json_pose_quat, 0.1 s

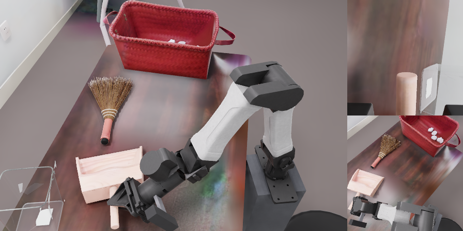R 462 77 51, 81 27 -52, 54 0 84, 17. Camera 358 516 837, -8 -68 -73, -99 11 0
{"arm": {"position": [0.462, 0.077, 0.051], "rotation": [0.252, 0.569, 0.659, 0.422], "gripper": 0.017}}

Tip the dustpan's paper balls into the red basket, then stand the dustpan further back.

{"arm": {"position": [0.462, 0.079, 0.038], "rotation": [0.261, 0.569, 0.662, 0.412], "gripper": 0.000}}
